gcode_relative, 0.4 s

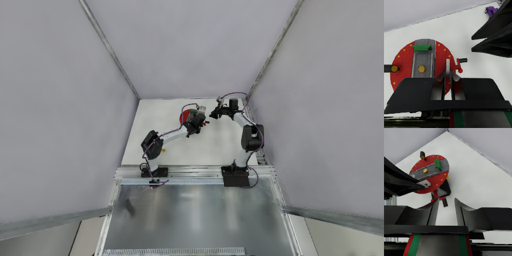R 431 -148 169, 38 86 -33, 84 -47 -26, 42. L 375 -50 167, 84 -25 -48, -30 -95 -2, 8. Camera -146 2 970, 49 1 -87, -1 -100 -2

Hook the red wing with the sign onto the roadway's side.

T1 G91 G1 X0.0 Y0.0 Z0.0 A0.0 B0.0 C0.0 S41.3
T2 G91 G1 X6.3 Y-2.0 Z0.0 A-0.1 B-0.2 C5.1 S0.0
